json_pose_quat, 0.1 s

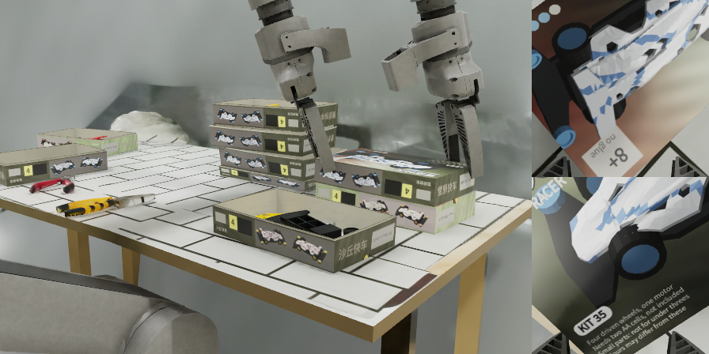R 664 -325 85, 20 -17 -96, 68 74 1, 66. L 549 -129 84, 22 -23 -95, -71 -70 1, 66. Camera -221 -655 267, 74 63 -22, 65 -76 0
{"right": {"position": [0.664, -0.325, 0.085], "rotation": [0.126, 0.361, 0.923, -0.044], "gripper": 0.066}, "left": {"position": [0.549, -0.129, 0.084], "rotation": [0.067, 0.910, -0.381, 0.147], "gripper": 0.066}}

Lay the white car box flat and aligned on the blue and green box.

{"right": {"position": [0.666, -0.333, 0.097], "rotation": [0.123, 0.363, 0.922, -0.050], "gripper": 0.068}, "left": {"position": [0.548, -0.121, 0.095], "rotation": [0.065, 0.911, -0.381, 0.146], "gripper": 0.068}}
